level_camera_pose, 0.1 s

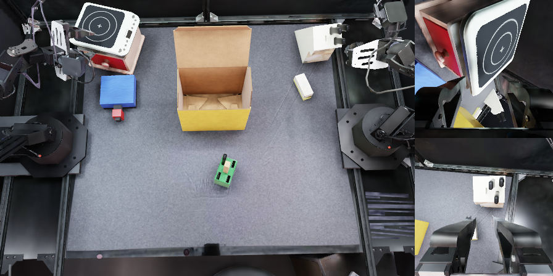R 369 785 473, -26 75 61, 96 15 22, 23. L -335 849 533, 60 59 54, 16 -75 64, 52. Camera 1010, -1 96 29, 100 1 0
R592696368474575561596515522023 L416712383560559554516425564052

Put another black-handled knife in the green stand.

R594698374483577561598508519024 L416712383560559554516425564053
